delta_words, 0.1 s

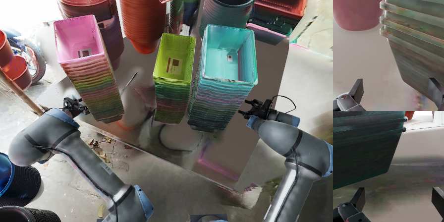R 499 1105 633, -75 36 56, 60 0 80, 88. L -479 1125 670, 44 44 78, 87 -1 -49, 87. Camera 1188, 2 88 47, 100 -2 0

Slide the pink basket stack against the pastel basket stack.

L right 7 up 6 away 5 cw 1 open 1
